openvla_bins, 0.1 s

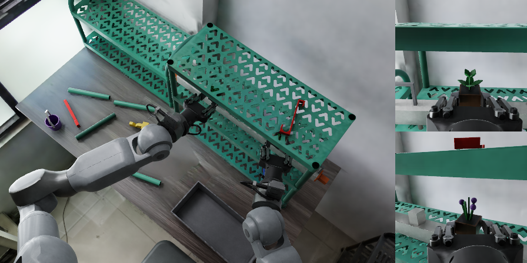R 250 21 1109, 26 -73 63, 96 24 -12, 50. L 57 -121 1173, 62 -57 55, 77 58 -27, 38. Camera 1320, 0 -43 -90

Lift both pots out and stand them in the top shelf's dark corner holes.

127 125 123 128 128 128 19 128 126 124 128 128 129 0
